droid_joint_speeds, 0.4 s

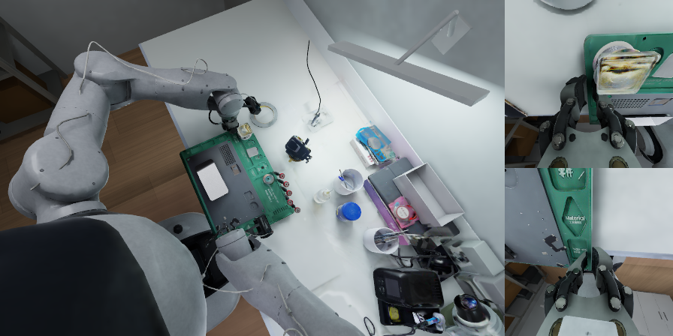R joints 13 -92 -46 -110 111 34 -25, 195 24 38, -1 12 -99, -3 -99 -12, 7. L joints 44 -26 -28 -86 12 17 -67, 362 414 36, -1 1 -100, -2 -100 -1, 9. Camera 251 9 911, 13 25 -96, 89 -45 0

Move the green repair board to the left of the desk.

[-0.08, -0.23, 0.11, 0.28, 0.10, 0.12, 0.05, 1.00, 0.01, 0.07, -0.02, 0.20, -0.04, -0.27, 0.04, 1.00]
